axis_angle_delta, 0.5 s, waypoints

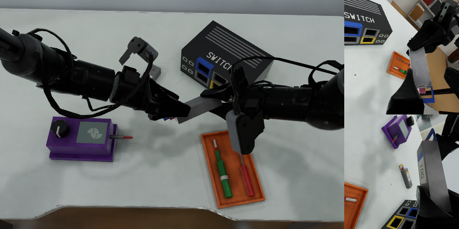R 334 -81 155, 36 80 -49, 52 27 81, 24. L 309 -16 183, -2 -89 -46, -74 -30 60, 54. Camera 1 0 707, 48 -1 -88, 0 -100 1

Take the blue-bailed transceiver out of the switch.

right position: -0.7 -1.0 -0.2; rotation: 0.24 0.90 -0.37 9.9; gripper: 0.0
left position: -0.1 3.9 0.8; rotation: 0.68 -0.73 -0.10 2.1; gripper: 5.4
